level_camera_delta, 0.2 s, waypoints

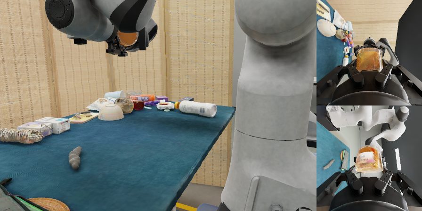R -138 -81 835, -7 -3 -100, -3 -100 3, 80. L -125 -83 804, 21 3 98, -3 -100 4, 77. Camera 270, 0 20 98, 100 0 0

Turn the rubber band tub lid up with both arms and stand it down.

R503503495465495467486 L499494503466499467489
